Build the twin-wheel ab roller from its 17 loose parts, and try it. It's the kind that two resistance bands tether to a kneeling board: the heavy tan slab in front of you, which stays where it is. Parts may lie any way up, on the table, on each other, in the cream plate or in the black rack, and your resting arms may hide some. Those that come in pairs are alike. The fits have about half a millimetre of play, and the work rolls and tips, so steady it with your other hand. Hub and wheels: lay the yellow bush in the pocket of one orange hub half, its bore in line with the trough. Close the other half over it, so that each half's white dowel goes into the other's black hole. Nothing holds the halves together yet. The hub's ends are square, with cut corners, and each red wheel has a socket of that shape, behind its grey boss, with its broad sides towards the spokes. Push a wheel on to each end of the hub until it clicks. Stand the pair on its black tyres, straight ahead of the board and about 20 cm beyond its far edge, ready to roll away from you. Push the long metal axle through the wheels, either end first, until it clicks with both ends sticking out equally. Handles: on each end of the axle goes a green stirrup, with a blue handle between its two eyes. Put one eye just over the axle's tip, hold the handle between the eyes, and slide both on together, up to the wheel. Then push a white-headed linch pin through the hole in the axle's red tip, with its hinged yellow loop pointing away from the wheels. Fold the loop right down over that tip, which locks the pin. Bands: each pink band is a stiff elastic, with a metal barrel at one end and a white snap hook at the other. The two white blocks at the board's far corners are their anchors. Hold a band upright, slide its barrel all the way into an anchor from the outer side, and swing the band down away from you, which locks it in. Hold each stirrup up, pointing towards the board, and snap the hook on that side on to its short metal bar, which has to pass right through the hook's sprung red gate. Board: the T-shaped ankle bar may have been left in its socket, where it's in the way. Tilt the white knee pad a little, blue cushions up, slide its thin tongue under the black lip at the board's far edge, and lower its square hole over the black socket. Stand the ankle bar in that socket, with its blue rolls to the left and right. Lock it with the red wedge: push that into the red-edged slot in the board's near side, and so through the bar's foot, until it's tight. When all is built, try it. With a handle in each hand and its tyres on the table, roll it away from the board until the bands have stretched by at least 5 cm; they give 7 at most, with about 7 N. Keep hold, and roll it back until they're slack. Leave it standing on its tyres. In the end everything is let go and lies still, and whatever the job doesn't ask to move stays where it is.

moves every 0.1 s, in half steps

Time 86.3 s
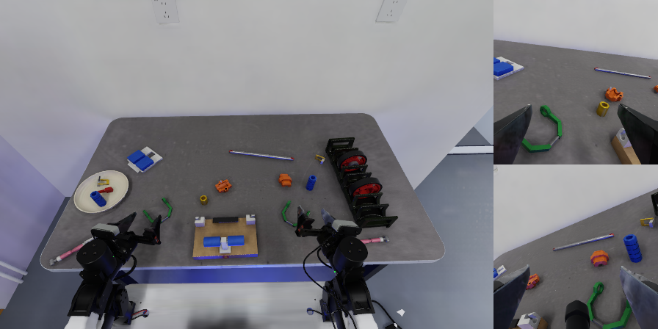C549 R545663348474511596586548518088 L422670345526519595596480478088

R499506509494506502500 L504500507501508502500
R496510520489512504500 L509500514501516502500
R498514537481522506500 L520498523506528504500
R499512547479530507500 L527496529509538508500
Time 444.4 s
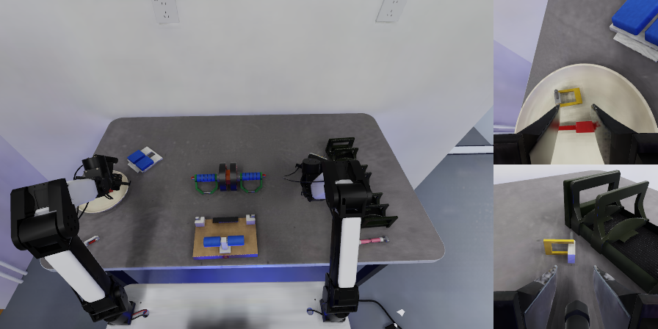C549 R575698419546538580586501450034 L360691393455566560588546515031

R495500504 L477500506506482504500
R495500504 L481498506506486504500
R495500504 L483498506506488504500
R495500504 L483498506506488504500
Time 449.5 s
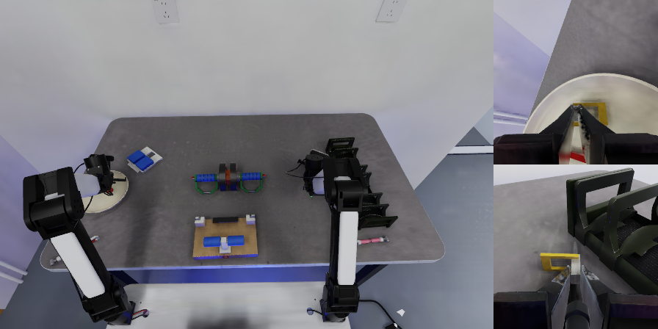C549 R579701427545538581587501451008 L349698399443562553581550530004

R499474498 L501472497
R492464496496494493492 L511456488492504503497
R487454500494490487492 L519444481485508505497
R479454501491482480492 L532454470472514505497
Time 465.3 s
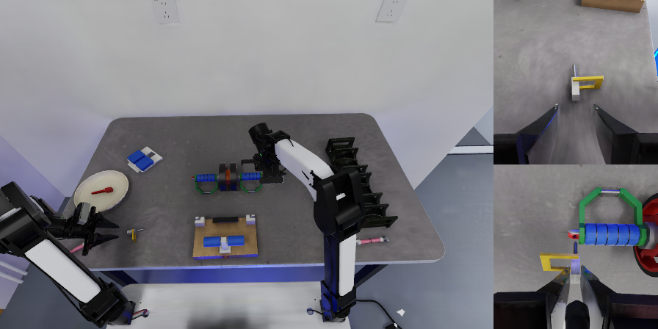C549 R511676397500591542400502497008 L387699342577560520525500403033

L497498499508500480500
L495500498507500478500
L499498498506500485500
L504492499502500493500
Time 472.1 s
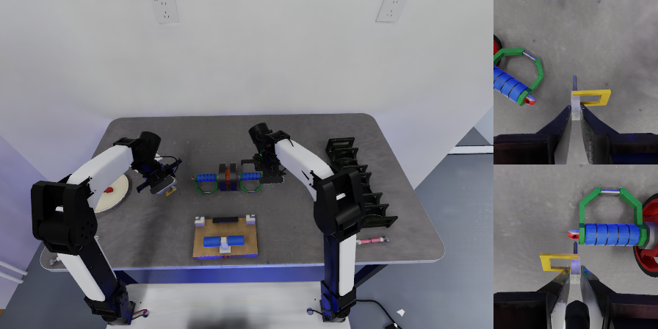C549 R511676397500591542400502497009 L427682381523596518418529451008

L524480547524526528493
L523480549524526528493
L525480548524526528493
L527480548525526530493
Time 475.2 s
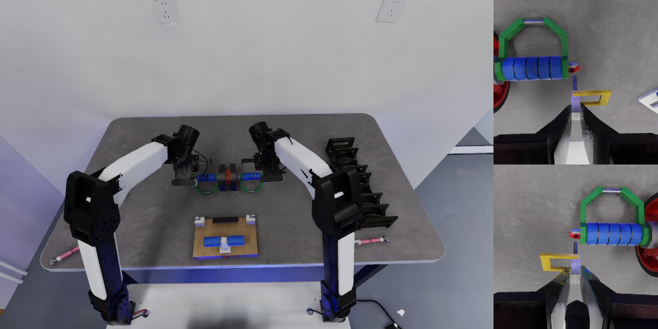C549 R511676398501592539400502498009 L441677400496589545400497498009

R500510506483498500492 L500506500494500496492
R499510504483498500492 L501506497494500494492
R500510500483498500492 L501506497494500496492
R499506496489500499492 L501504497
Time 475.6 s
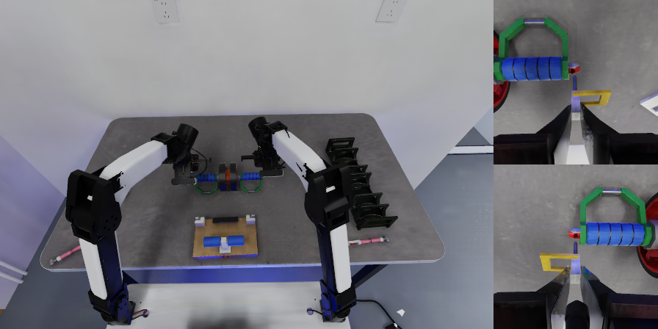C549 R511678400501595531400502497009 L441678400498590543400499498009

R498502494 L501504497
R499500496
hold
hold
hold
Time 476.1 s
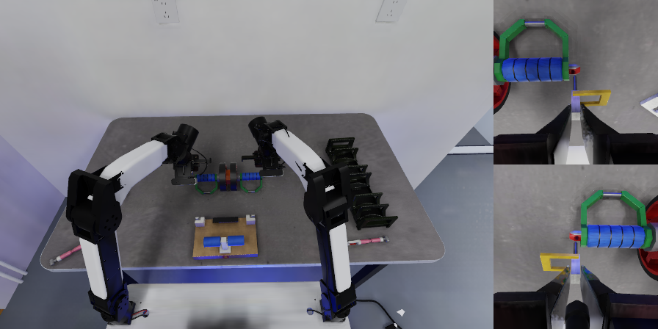C549 R511678400502595530400503497009 L442678400498590543400499498009

hold
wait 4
L500498500
L502498499
R499500498
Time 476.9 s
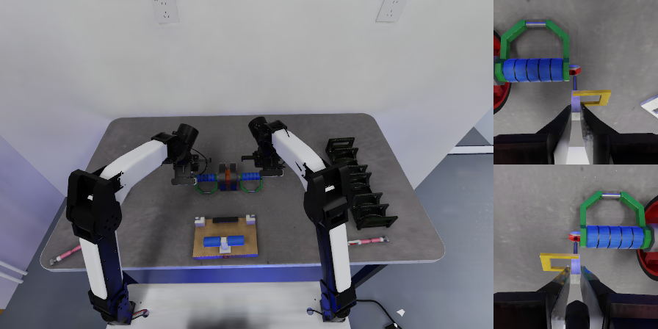C549 R511678400501595530400502497009 L442678400499591542400500498009

L501498497
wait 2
R501502497 L502502499
R499504498 L502504499
R500504500 L502506499
R501504502 L502510499
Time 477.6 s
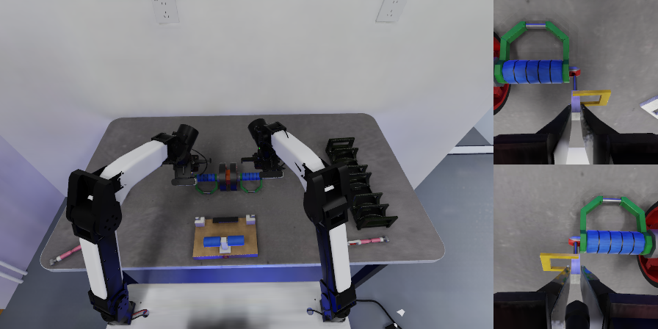C549 R511679399502596529400503497009 L442678400498591542400500497009

R501508502501500504492 L501514497499500498492
R501510502 L501516497
R503510501502500506492 L499518498501500496492
R503512501 L496520499
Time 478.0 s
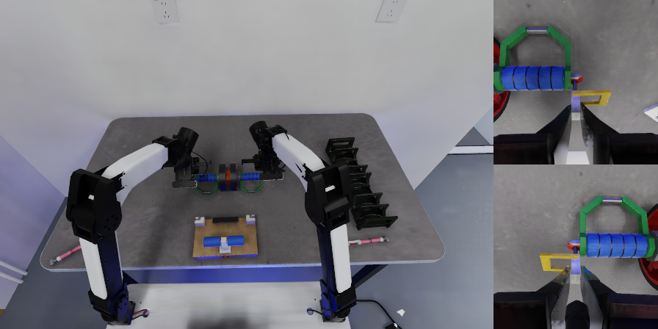C549 R511682399500596529400501497009 L442681400500591542400501498009

R502512499 L496516499
R501510502 L497512499
R501510504 L498512501
R503508503 L498512501
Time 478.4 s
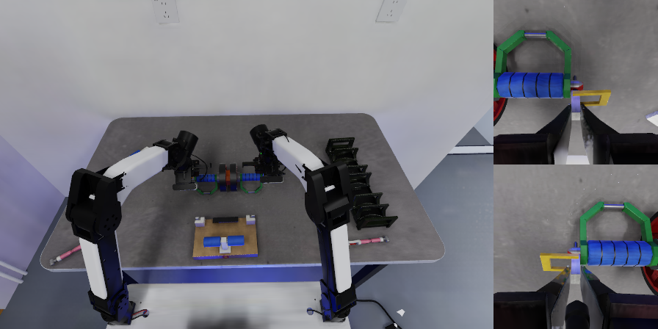C549 R511685398499596528400500497009 L442684399501591542400502498009

R501506504 L498510501
R501506504 L498510501
R503502503 L498508501
L497506499
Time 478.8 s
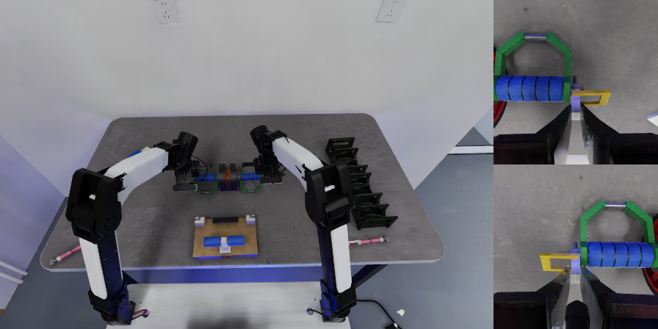C549 R511686399499595530400499497009 L442685399501590543400503497009

L497506497
L497506497
L497504497
L497504497
L497504497
L497504497
L497504497
L497504497
L497504499
L499504498
L499502498
L497502499
L497504497
R500500500500500500514 L499504496498500501514
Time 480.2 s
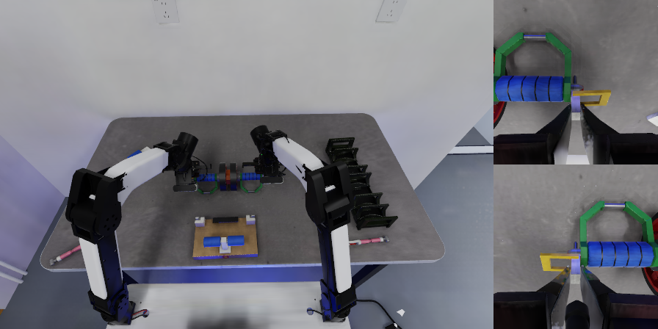C549 R511686399498595530400499497009 L442686399501590543400503497010

R500502500500500500512 L499504498498500501512
R500500500500500500508 L497502499498500501508
R496496501
R496496501
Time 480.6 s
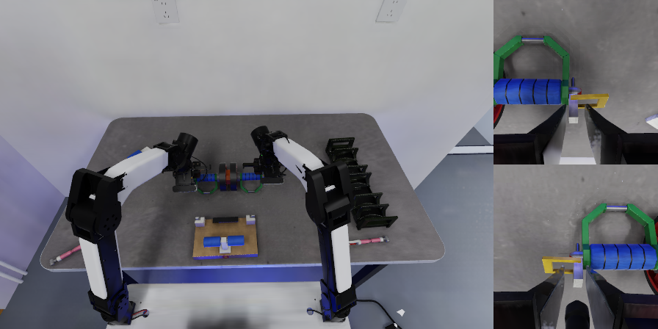C549 R512686399499596529400499498019 L441686399501591542400502497019

R496496501
R498484501 L502486499
R497470499501500502500 L501474496499498498500
R497458499496508508500 L500464494496492493500
R499452496493514515500 L498458494489486487500
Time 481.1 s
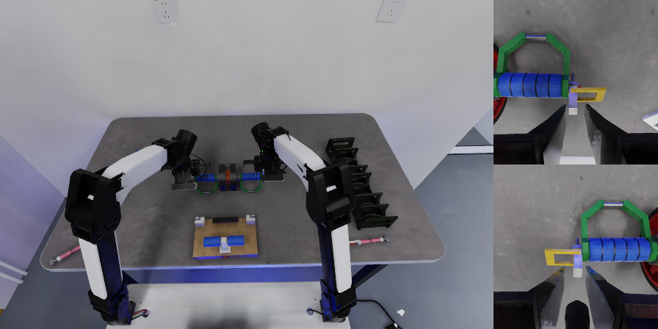C549 R512682399497596528400497499019 L441682398501592540400504494019

R501464496486522522500 L496466495483480481500
R501478496481526524500 L496482495478474478500
R499486496479528524500 L497496491473472476500
R498490494477530525500 L499496490473472476500
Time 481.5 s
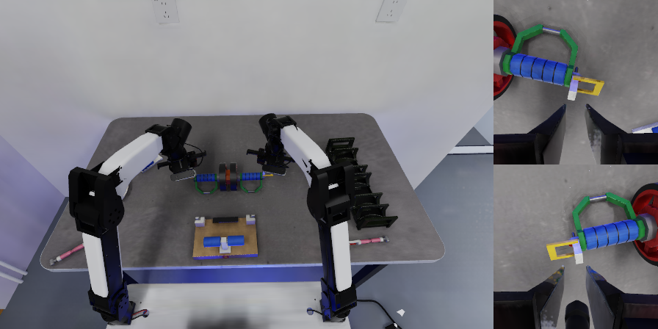C549 R513678399489597520402486514019 L440678398507595530403514480019

R498490494477530527500 L499494492474472475500
R499490496477530527500 L500496494474472475500
R497492497477532525491 L500496494472472474492
R496492495477532525491 L500496494472472474492
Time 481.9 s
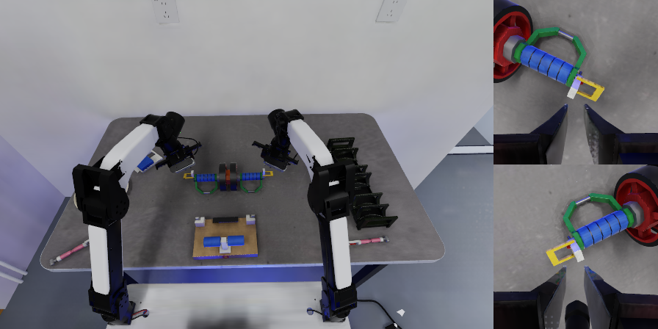C549 R514676399476597509411474537013 L439677398519597516413524458014

R494494496474530524495 L499498492472470474495
R495494498474530524500 L501500491472470474500
R496496495474530524500 L502500493474472473500
R496496495474532524500 L502500493474472473500
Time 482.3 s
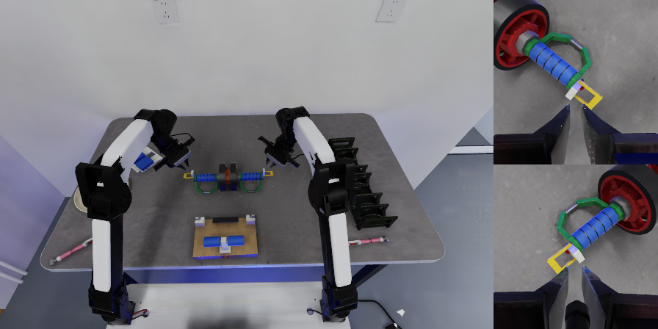C549 R515676400464593500424471557011 L438678398531595506426528438011

R495496498474532524500 L502500495474472473500
R495498498474530524500 L502500495472472474500
R495500498472530524500 L504502494472472474500
R495498498472530524500 L504502494472470474500
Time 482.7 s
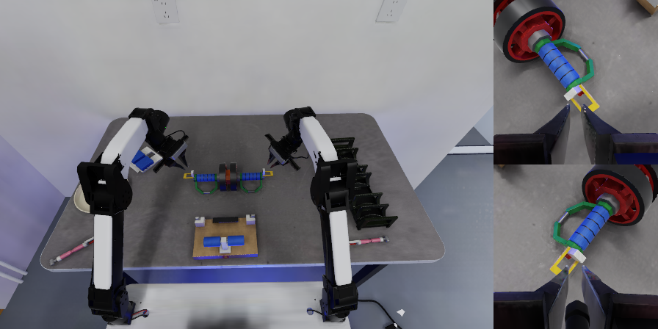C549 R516676400452588494440472575011 L437679397544590498443526422011

R493500498472530524500 L503502497474470473500
R493500498472530522500 L503504497474470473500
R494502500472530522500 L504506499474472473500
R496502499472530522500 L504508499472472474500
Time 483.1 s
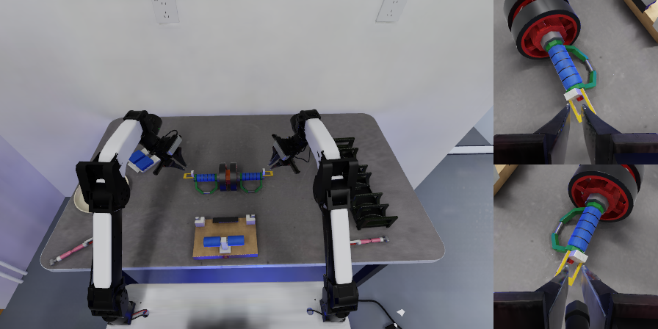C549 R517678400442581491456479587011 L437680397556583495461522411011

R496504499472528522500 L503510497471472472500
R494504502472528524500 L503508497473470471500
R493506504470528525500 L503508501474470473500
R493506504472528522500 L504508505476472474500
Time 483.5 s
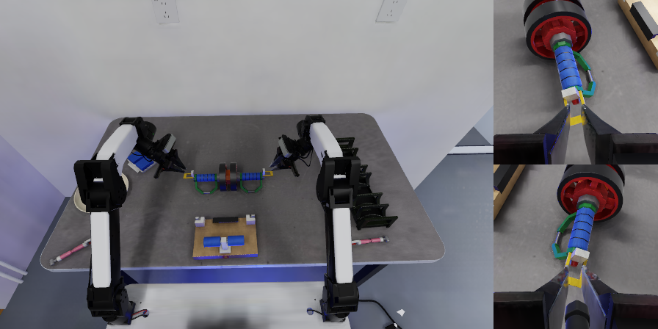C549 R518680400429569488477493597011 L437683396570571494483508402011

R492502503482518517500 L505502502485482480500
R493500504486516513500 L505506502485484482500
R494500506482518517500 L505508502485482480500
R496502506482516517500 L503508503485482482500
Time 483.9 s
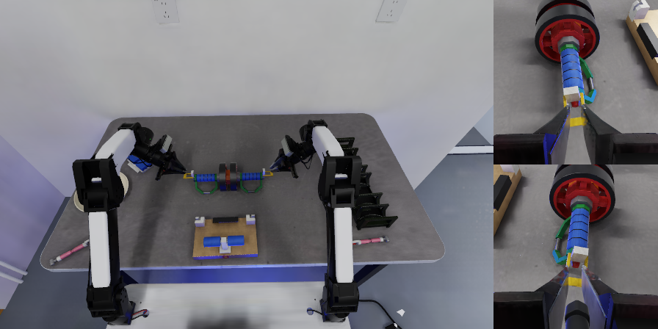C549 R518682401424564489487502599011 L437684395577564495493501400011

R495502504484514516500 L501506504487484486500
R495502504486514513500 L503502503488484485500
R493498504491510510500 L503500501492490488500
R493494504498504507500 L503494503497496492500
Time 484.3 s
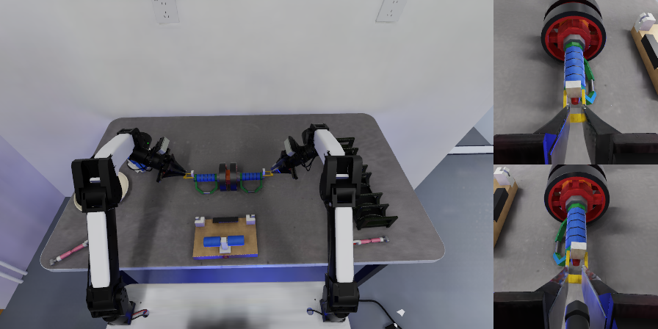C549 R519684401419558490495510599011 L437687395581559497503492400011

R493492504 L505490502
R492492503 L505492502
R492492503 L504492501
R494494502 L506494500
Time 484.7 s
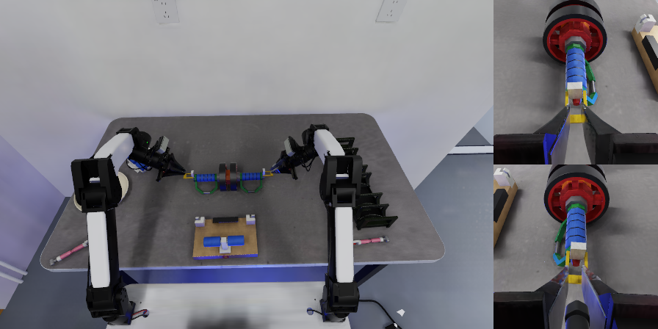C549 R518684401419558490495510599011 L437686396581559498503493400011

R495492504 L506496500
R493492504 L504494501
R492492503 L504494501
R492492503 L506496500
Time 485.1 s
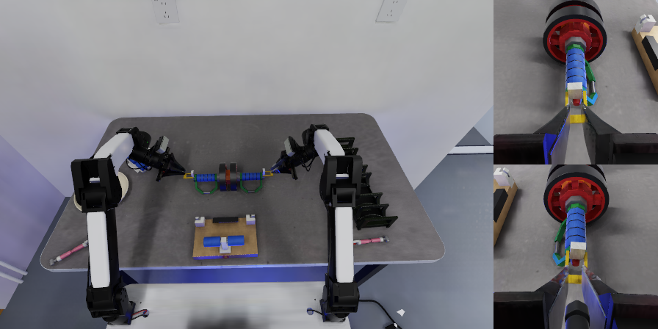C549 R518684401419558490495510599011 L437686396581559498503493400011

R494492502 L506496500
R492492503 L504496501
R492492503 L504496501
R492492503 L506496500
R492492503 L506496498
R491492505495502504500 L506498500496498495500
R489494506493502504500 L508500499492498494500
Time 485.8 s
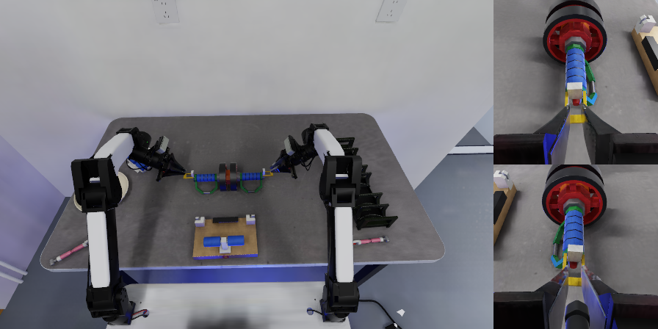C549 R518683402418557490495510599011 L437686396581558498503492400011

R490498501489502504500 L511500501489498493500
R491500499486500503500 L512500498487498492500
R495504498490500501500 L511504496491500492500
R496510493494500502500 L507508496494500496500
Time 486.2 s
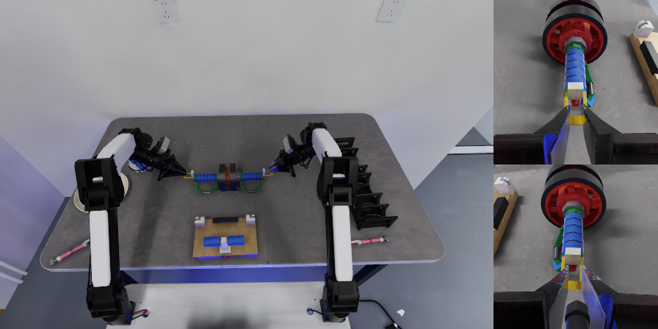C549 R517684402418555487495516599011 L438687396582557495504486401011

R496518495 L508514497
R495522498 L509522497
R493522498 L511526496
R490522497 L512526498
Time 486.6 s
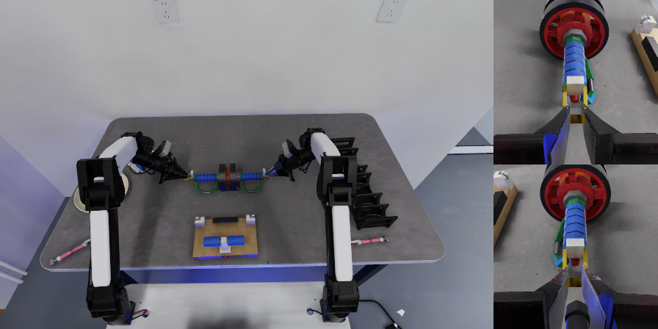C549 R516689401417554486495517598011 L438691395582557495504485401011

R490520497 L512524498
R491516499 L514524497
R494508502 L510518499
R494508502 L510514499
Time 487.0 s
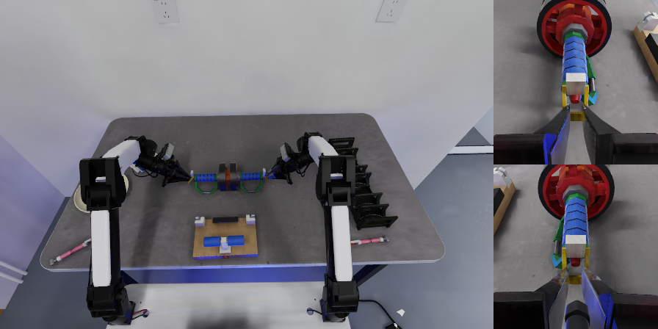C549 R515692400417553487495517598011 L440694394583556495504486401011

R492510501 L510514499
R491510499 L512516498
R494508500 L508514497
R491508499 L508512499
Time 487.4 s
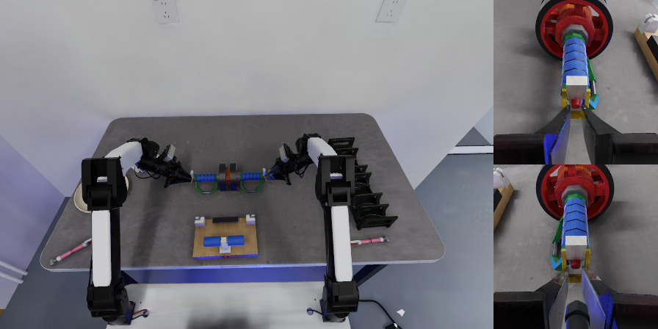C549 R514693400416553488496517599011 L442695394584554495504485401011

R487510500 L512512498
R489508499 L510512499
R490508497 L506510498
R490508495 L507510496
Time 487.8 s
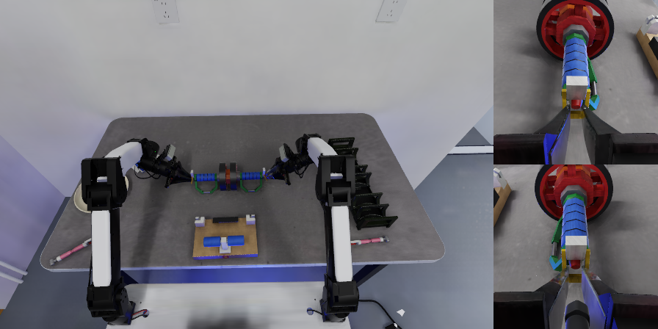C549 R514693401416553489497516599011 L442696395584554496505485401011

R490508495 L507510496
R490508495 L507510496
R490508495 L507510496
R490508495 L507510496
R490508497 L507510496
R492508496 L507510496
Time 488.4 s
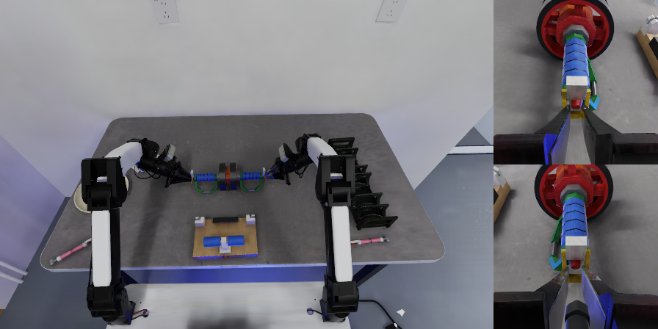C549 R514693401417554489497516599011 L442696395584554496505485401011

R492508494 L506512494
R492508494 L507510496
R492506494 L507508496
R492506494 L507508496
R492508494 L507508496
R492508494 L507508496
R492506496 L507508496
R492508496 L507508496
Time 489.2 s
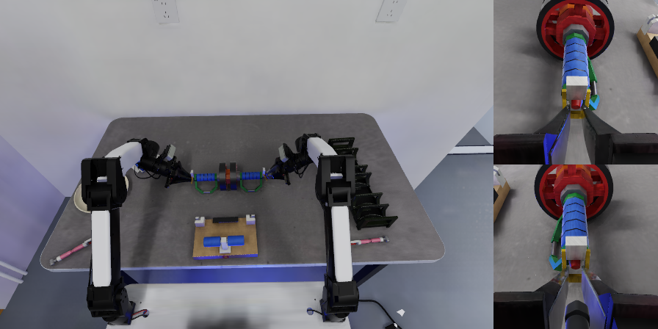C549 R513693401417554489497516599011 L442696395584554496505485401011

R492508494 L507508496
R492508494 L507508496
R492508494 L507508496
R498506494 L501506496
R503504497 L496506495
R509502497 L490504497
R514500497 L487502498
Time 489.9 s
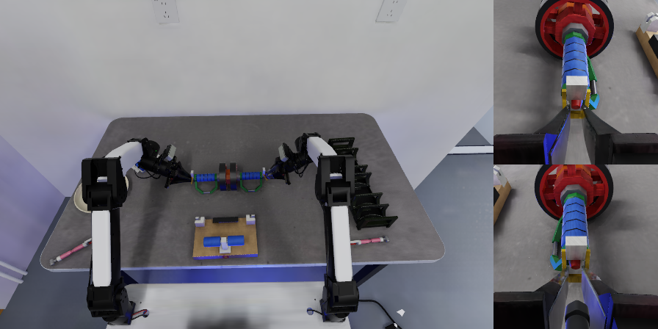C549 R513693401417554488496516599011 L442696394583555495504485401011

R518498498 L483500500
R516498499 L485500499
R520496502499500496500 L480498503501500502500
R523492505 L477496506501500504500
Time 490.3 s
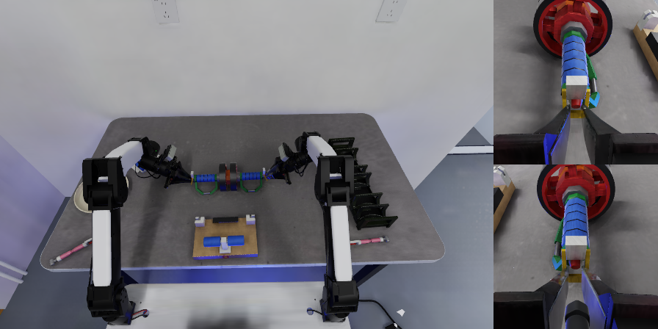C549 R514692400418555486494517598011 L441696394582557494502485401011

R523494505 L479498505
R520496504 L486492503
R516496505 L493490504
R516496505 L493490504
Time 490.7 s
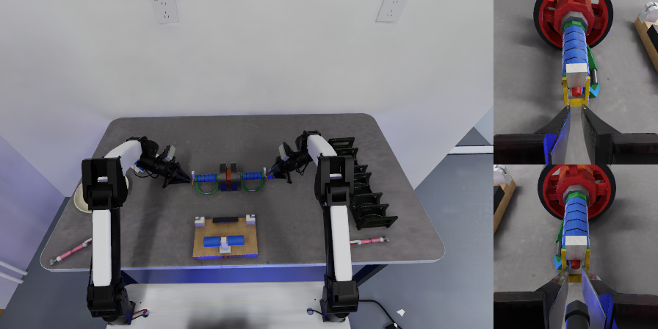C549 R514692400418556485494517598011 L440697394581559493502485401011

R516496505 L493488504
R516496505 L493490504
R516496505 L493490504
R516496505 L493488504
R516496505 L493490504
R516496505 L493490504
R512498504 L493488504
L493490504
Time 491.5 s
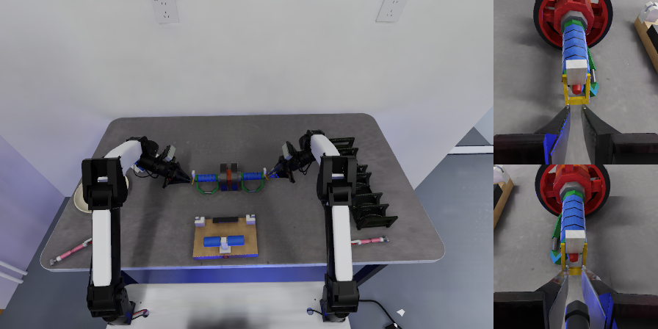C549 R517692401418556487496517598011 L440697394581559493502485401011

R495498498 L493490504
R495500498 L493490504
R495498498 L493490504
R495500498 L493490504
R495500498 L493490504
R496498499 L493488504
R496498499 L497490503
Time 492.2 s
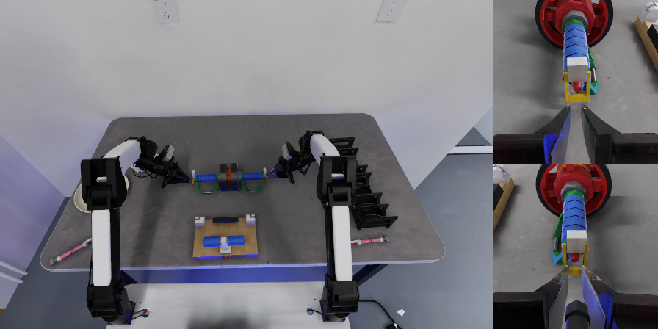C549 R517692401418556487496518598011 L439697394581558494503485401011

R496498499 L501492502
R496498499 L501492504
R496498499 L501492504
R496498499 L503492501
R496498499 L503492501
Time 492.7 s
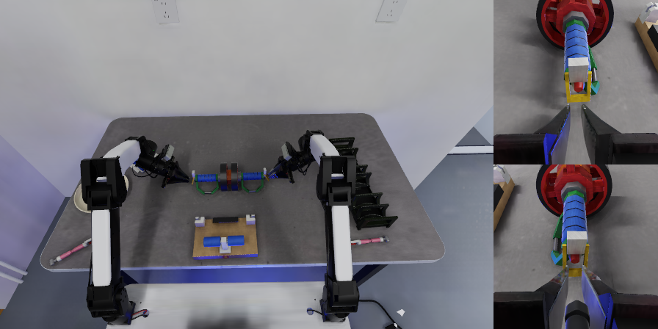C549 R517692401418556486496518598011 L439697394581558494503486401011

L503494501
L503494501
L503492501
L503492501
L503494501
L503494501
R506502500 L506492498
R513506500 L511492496
R508512497 L514496497
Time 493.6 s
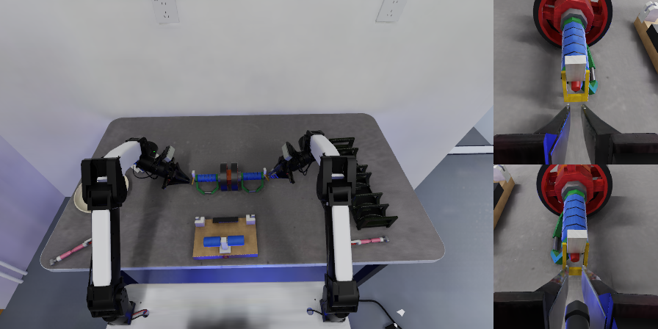C549 R517692401418556487495517598011 L439698393581558493503485401011

R499518496 L513496500
R493514498 L507494502
R492510501 L508494504
R491510499 L511494502
